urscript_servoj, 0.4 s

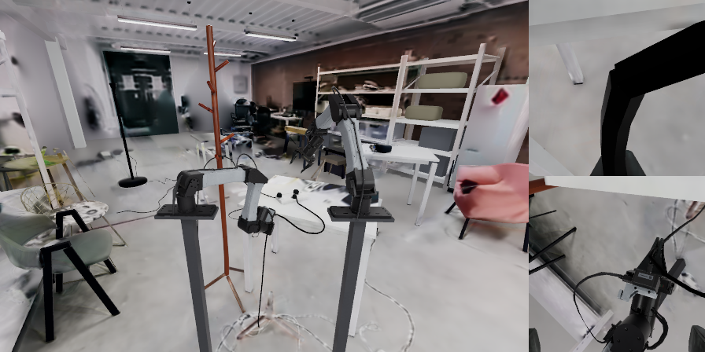R joints 12 124 91 -42 -30 40, 433 -130 1040, 11 54 -83, -37 -76 -54, 71. L joints -45 188 80 78 -20 -4, 369 15 716, 82 -35 -46, -44 -89 -10, 6. Camera -741 4 1407, 94 3 -34, 3 -100 0
servoj([0.2121, 2.1587, 1.5820, -0.7338, -0.5316, 0.6929]) # right
rq_move(71) # right
servoj([-0.7910, 3.2725, 1.4021, 1.3564, -0.3462, -0.0661]) # left
rq_move(240) # left

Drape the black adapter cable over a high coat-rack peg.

servoj([0.2092, 1.9703, 1.4664, -0.7808, -0.4277, 0.5230]) # right
rq_move(54) # right
servoj([-0.7589, 2.9383, 1.0621, 1.3082, -0.3297, 0.0630]) # left
rq_move(255) # left
